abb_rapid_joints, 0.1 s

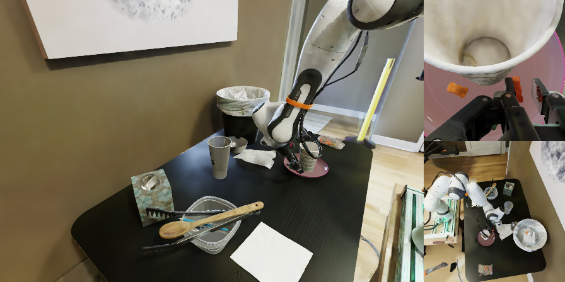R joints -7 41 -8 -117 -28 130 -25, 420 -205 26, -47 -34 -81, -57 82 -1, 25. Camera 208 586 566, 60 -65 -47, -75 -67 -3
MoveAbsJ [-7.0,41.1,-7.7,-117.1,-28.5,129.8,-25.0], vmax, fine, tool0;
g_MoveTo 24.6;

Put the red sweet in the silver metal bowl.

MoveAbsJ [-7.0,42.1,-7.8,-116.3,-28.6,130.0,-24.8], vmax, fine, tool0;
g_MoveTo 24.4;
